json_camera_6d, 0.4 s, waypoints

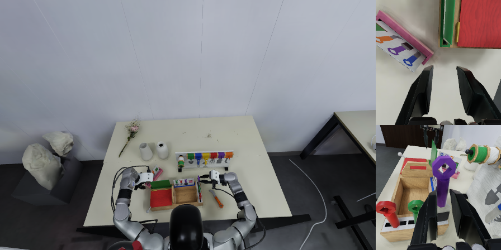R 73 311 940, -96 10 25, 5 -84 54, 14. L -251 357 972, 26 60 76, 11 76 -64, 30. Camera 1076, -3 -65 -76
{"right": {"position": [0.073, 0.311, 0.940], "rotation": [-0.265, -0.534, -0.803, 0.052, -0.840, 0.541], "gripper": 0.014}, "left": {"position": [-0.251, 0.357, 0.972], "rotation": [0.960, -0.248, -0.133, 0.108, 0.761, -0.640], "gripper": 0.030}}

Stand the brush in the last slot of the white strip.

{"right": {"position": [0.072, 0.315, 0.942], "rotation": [-0.220, -0.536, -0.815, 0.058, -0.842, 0.537], "gripper": 0.000}, "left": {"position": [-0.251, 0.357, 0.972], "rotation": [0.959, -0.249, -0.134, 0.108, 0.761, -0.639], "gripper": 0.030}}
